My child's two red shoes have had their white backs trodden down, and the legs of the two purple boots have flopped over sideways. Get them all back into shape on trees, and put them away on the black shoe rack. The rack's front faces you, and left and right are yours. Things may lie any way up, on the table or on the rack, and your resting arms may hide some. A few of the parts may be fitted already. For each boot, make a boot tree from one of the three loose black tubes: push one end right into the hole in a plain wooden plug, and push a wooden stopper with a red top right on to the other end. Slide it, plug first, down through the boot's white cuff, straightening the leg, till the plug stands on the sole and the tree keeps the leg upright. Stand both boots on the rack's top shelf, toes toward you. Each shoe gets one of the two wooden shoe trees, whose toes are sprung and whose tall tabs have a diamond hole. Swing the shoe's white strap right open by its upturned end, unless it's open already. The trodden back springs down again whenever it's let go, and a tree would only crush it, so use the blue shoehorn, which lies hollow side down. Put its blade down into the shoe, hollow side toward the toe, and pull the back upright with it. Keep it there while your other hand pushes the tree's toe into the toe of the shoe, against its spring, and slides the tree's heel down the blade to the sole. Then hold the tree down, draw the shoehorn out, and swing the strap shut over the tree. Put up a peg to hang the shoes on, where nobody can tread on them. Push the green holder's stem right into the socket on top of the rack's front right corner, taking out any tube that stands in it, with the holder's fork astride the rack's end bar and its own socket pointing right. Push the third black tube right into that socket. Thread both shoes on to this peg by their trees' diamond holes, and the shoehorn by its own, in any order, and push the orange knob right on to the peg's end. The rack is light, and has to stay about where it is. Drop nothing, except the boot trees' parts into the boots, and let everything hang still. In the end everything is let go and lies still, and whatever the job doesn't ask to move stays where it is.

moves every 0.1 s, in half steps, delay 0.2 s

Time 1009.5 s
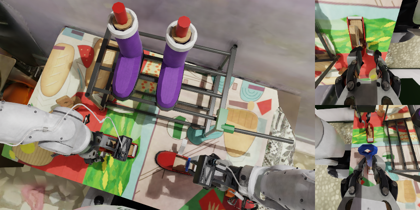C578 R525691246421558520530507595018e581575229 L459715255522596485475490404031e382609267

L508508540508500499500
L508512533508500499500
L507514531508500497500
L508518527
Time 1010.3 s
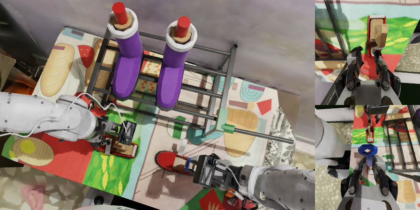C578 R525691246421558520530507595018e581575229 L463721270524597494475500403031e386611269

L505518507
L506520506
L506520506
L504512505
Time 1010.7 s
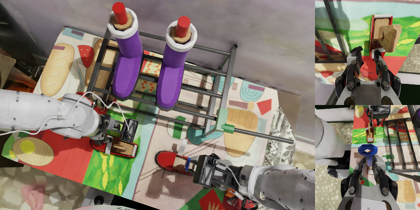C578 R525691246421558520530507595018e581575229 L464725271524597494475500403031e388613270

L503510503
L503510503
L505512502
L503510501e501514497
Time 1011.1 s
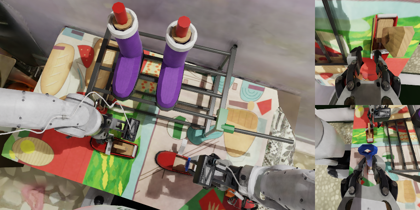C578 R525691246421558520530507595018e581575229 L465727272524597494476500403031e390615271

L503510501e499514498
L501510502
L501506502
hold
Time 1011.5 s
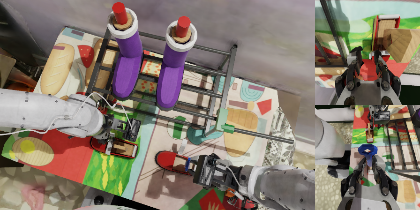C578 R525691246421558520530507595018e581575228 L465729272524597494476500403031e390617271

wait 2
R529502492501504496490 L498486501500500500508
R558504483502508493490 L498470501500500500508
R570506477501510491490 L501462502500500500506
R570506477499508492490 L487462505501494497494
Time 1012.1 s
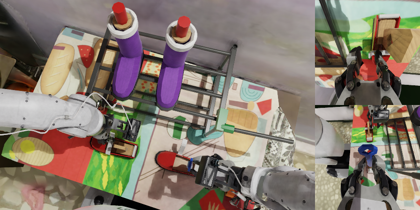C578 R531692244423559523532505595018e582574227 L465727272524597494475500403038e389616270

R570506477500508494490e536494464 L471462508504488492493
R569508479500508494490e540496462 L465464508504486492495
R569510479500510494490 L456472507503484490500
R571512479501510491490 L448476510503480486500
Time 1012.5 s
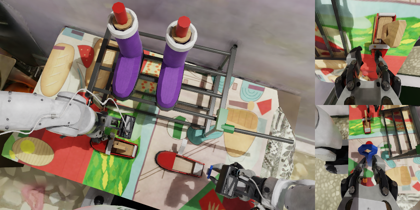C578 R544693240427563527537503593018e587573222 L461720273528596497482502402033e381612265

R568514478501508491490 L443482508502480489500
R567516478500508494490 L445482507502480489500
R569520479500508494490e533512469 L446480509502480487500
R568522478500508494490e535514468 L446480509502480489500
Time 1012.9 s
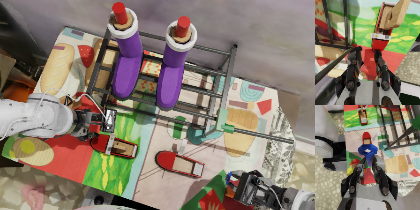C578 R556695237431566531541500591018e592573218 L452716275535593503494505400032e371608254

R540512488499506496490 L440478511504478488500
R513504495 L434478511503474486500
L446484511502480489500
L448486515502480489500
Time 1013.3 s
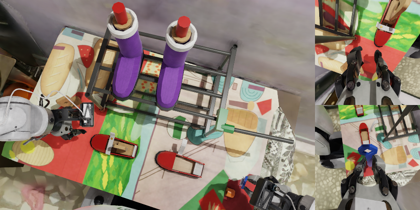C578 R566698234435568534545499589018e596575214 L439712278544589512512507401032e362605238

L439484520502476487500
L444490516501480491500
L449494525501480491500
L450494533500478487500e498486488
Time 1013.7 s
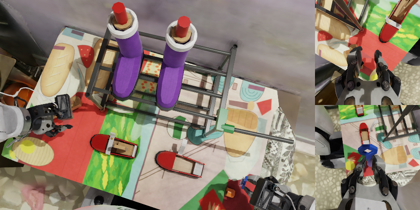C578 R566698234435568534545499589018e596575214 L430709281549585519524507403032e358603227

L448498533498480490500e500488494
L459504528496484495500
L470506528496488495500
L480504526499492496500
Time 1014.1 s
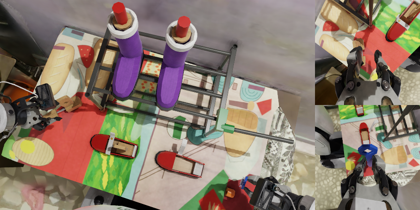C578 R566698234435568534545499589018e596575214 L420708287552581526539504408032e358601224

L484502521499492496500
L489502517499494496500
L490502514499496498500
L491502512499496498500
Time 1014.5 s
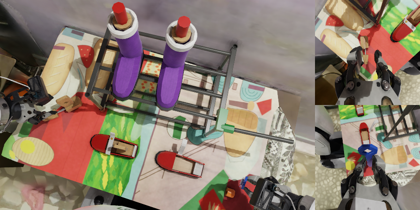C578 R566698234435568534545499589018e596575214 L417709291553580528544502410032e358601225

L493500511
L493502511499496498500
L493500511499496496500
L494500506
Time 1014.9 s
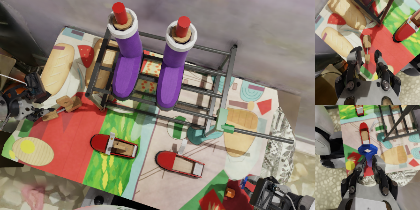C578 R566698234435568534545499589018e596575214 L415709294553579529546501411032e358602226

hold
hold
hold
hold
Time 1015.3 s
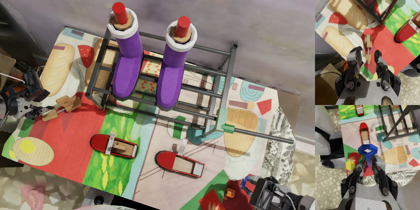C578 R566698234435568533545499589018e596575214 L414709295554579529547500412032e358602228

L513514506
L520526510
L519528506
L512524504
L510520505
L508516504
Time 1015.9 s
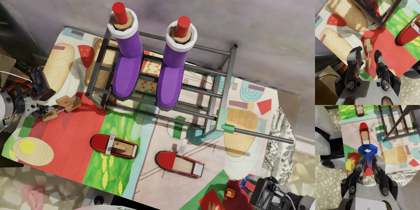C578 R566698234435568533545499589018e596575214 L418713297554579529547500412032e359604232

L505512502
L505512502
L507512502
L506512500
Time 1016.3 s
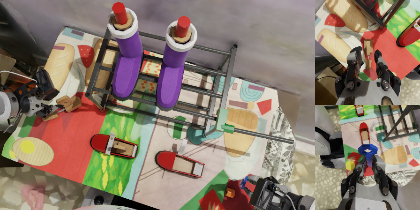C578 R566698234435568533545499589018e596575214 L420716298554579529547500412032e361605236

L504510501
L503506501
L500504500
hold
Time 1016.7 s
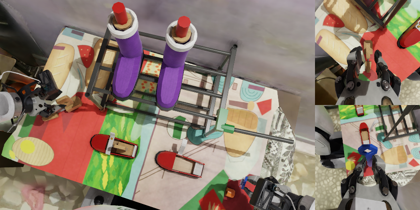C578 R566698234435568533545499589018e596575214 L421718298554579529547500412032e361606238

hold
hold
L497500499500500500467
L498500501500500500467
L498500501500500500480
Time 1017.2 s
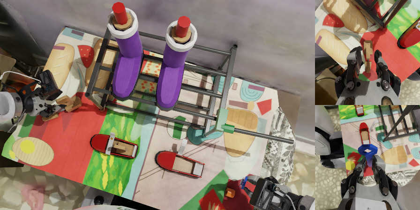C578 R566698234435568533545499589018e596575214 L421718298554579529547500412026e361606238

L499500498501500502490
L499500498500500500490
L500500500500500500490
hold
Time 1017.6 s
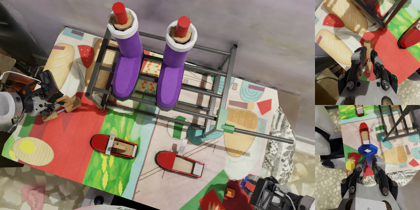C578 R566698234435568533545499589018e596575214 L421718298554579529547500412010e361606238

hold
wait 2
R471494508501496502490 L501484497
R444488516500494506490 L504466494499500498490
R431482521501492508490 L508456497
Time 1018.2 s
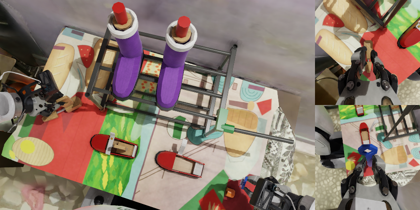C578 R565698234435568533545500589018e595575214 L420718298553580529547500412010e361605236

R433482520500492506490 L524454483500504487490
R431482521500492506490e497492497 L538452465499508479490
R431484521501492508490e501496496 L541456455499510479490
R432482522501492508490 L541458455499508479490
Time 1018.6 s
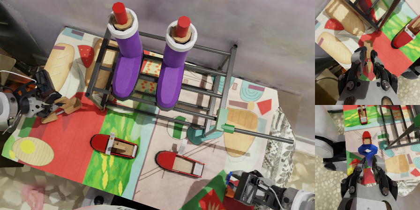C578 R551695238430566529540502592018e593573216 L424709293560575526544495411010e359603231

R431486521499492509490 L545458454498508477490
R430488519499492509490 L544460450498510477490
R457494509499494504490e503506503 L527476469498506488490
R455498510499494504490e506512504 L527476469498506488490
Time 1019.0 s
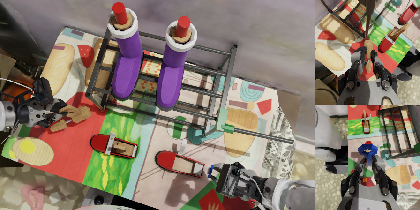C578 R538692242426562526536504593018e592573217 L433701284573565521537488408010e358602225

R442498517501494508490 L536464459497508480490
R430496519499492509490 L543460448498510477490
R457500511499494504490 L526478467499506485490
R482500504 L531478468498506488490
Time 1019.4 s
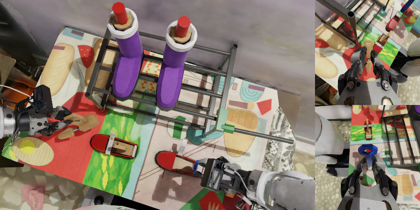C578 R528691245422559522532506595018e591575220 L439695276581557516531483406010e357601223

L541472462499508485490
L553464451498510482490
L532478470498506488490
L536482470499508492490e503496514
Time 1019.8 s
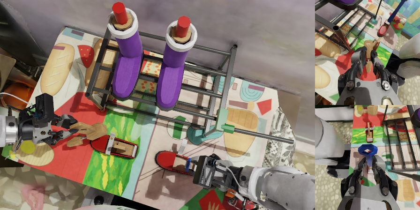C578 R526691245422558521530506595018e590576221 L447690269587549511524480405010e357600222

L549480465501510491490e503498520
L564476454500514487490
L540484471499508492490
L542488474502508495490
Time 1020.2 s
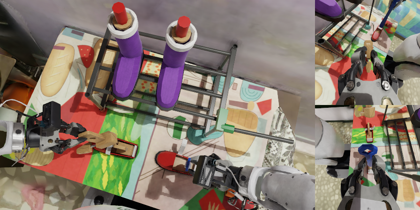C578 R525691246422558521530506595018e590577221 L455686263590543506517479404010e358600224

L556488471503510497490
L569484462502514495490
L544488476502508495490
L545490477503508497490
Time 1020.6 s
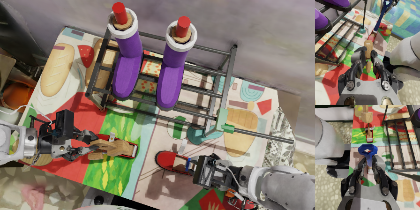C578 R525691246422558521530506595018e590577221 L465684257591541501510480402010e359602229

L558490473503510497490
L574484463502514495490
L545490477501510497490
L546494481504512499490
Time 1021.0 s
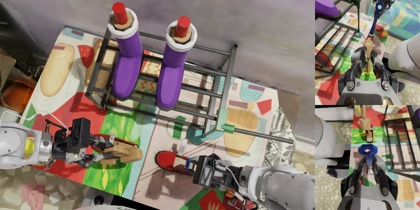C578 R525691246422558521530506595018e590577221 L475683253592540496504482402010e361605236

L562498482506514500490
L576494475508518497490
L547494483506512498490
L541508496509514501490e526528535
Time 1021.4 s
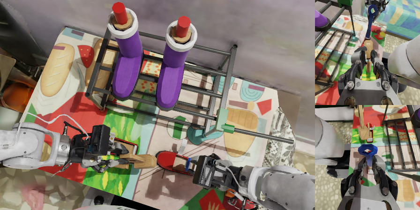C578 R525691246422558521530506595018e590577221 L486683249591541489495486401010e365610245

L545520507513518506490e535534545
L549520506512518504490
L531510504507512502490
L520512508505510502490
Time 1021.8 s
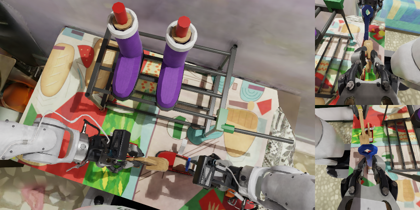C578 R525691246422558521530506595018e590577221 L494687249588544483484493402010e372615254

L517514511508510504490
L517514513508508504490
L514510510505508502490
L512508509504506501490
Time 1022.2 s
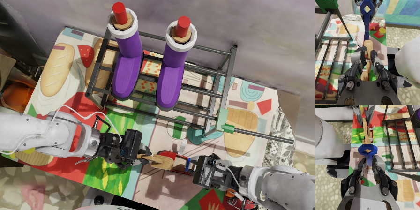C578 R525691246422558521530506595018e590577221 L498690250585548479478496402010e376618259

L511506507504506501490
L510506505504506501490
L511506507504504501490
L509506507505504502490
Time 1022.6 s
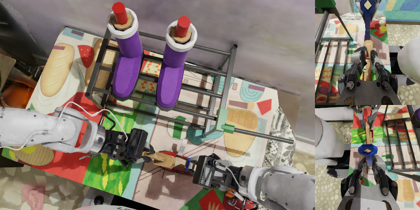C578 R525691246422558521530506595018e590577221 L499692252584549477474499403010e379619262

L506502504
L505498502
hold
hold
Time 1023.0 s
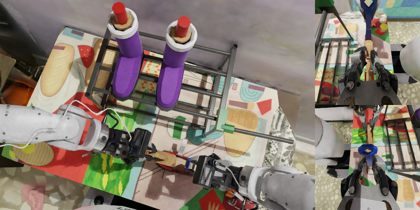C578 R525691246422558521530506595018e591578222 L500693253583551477473500404010e381619263

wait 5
R502526499499500498490 L500498500498502494490
R504552501499500496490 L500496500496502489490
R501560497495500491490 L500500500497500491490
R499556496495500487490 L503500497497498491490
R505534496496500489490e503518508 L505500496497500492490
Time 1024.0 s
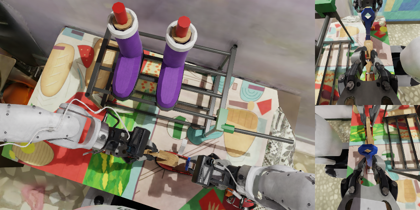C578 R526698246423560521530506595018e591581224 L501692253585546475472501404010e381620263

R514520493498500494490e509508495 L506500494497500497490
R528504494501500504490 L507500495497500497490
R538498488502500510490 L509498497498500494490
R548498487506502521490 L511500496498500494490
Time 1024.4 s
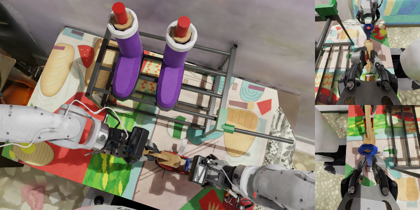C578 R528704245426564519529505595018e592586225 L502691252587541474472500404010e382621263

R554498485506502530490 L515500495497500492490
R558504483507504531490 L519496493497500491490
R553504487507504531490e549566459 L521496493497498491490
R544508486507502531490e543574461 L528492490495498485490
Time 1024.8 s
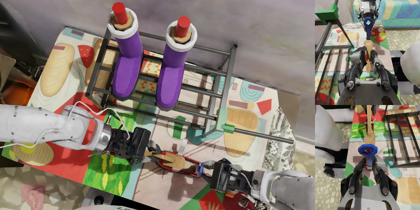C578 R538702242415547522528505596018e599593220 L506691251590536474472500404010e384624264

R538508493510504533490 L534490488494500479490
R535514490508502533490 L538490488494500477490
R534518488507502531490 L540492488492500477490
R521514493504502518490e513556472 L548508485493500479490
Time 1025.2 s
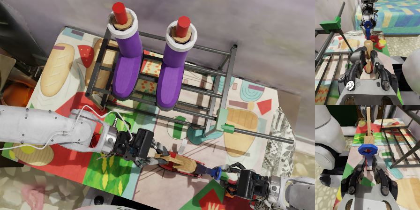C578 R545702240406524525527506596018e606607214 L512688249594522473472501404010e388629265

R509510495e515522471 L555526482493500481490e552568496
L529550487497500491490e538558488
L501564497
L491562503503498514490
